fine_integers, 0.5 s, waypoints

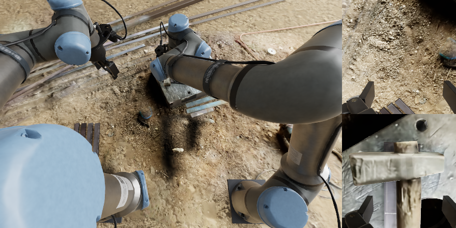R 599 -1 102, 0 0 -100, 100 -8 0, 88. L 500 300 246, 0 0 -100, -55 -84 0, 87. Camera 76 25 813, 38 0 -92, 1 -100 0
59906,-136,10206,23112,21278,-54,8755,49967,29966,24563,30087,-8971,78,8711

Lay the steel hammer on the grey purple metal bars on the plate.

57680,-8686,19251,23103,21272,-49,8725,49968,29969,24574,30100,-8979,67,8760
